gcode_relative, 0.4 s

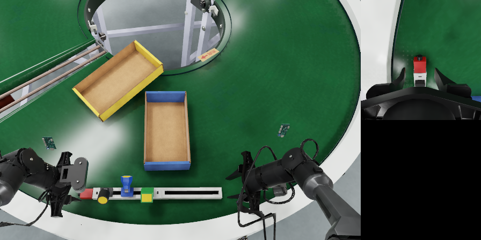R 216 -188 61, 1 54 -84, 100 -1 0, 49. L 217 235 55, 1 -32 -95, 100 0 1, 49. Camera -2 2 850, 48 -6 -88, -2 -100 5

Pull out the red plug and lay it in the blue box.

T1 G91 G1 X-3.6 Y20.9 Z-31.7 A0.6 B0.5 C0.5 S49.6
T2 G91 G1 X-2.5 Y-9.1 Z-30.0 A0.1 B0.1 C-0.1 S49.8
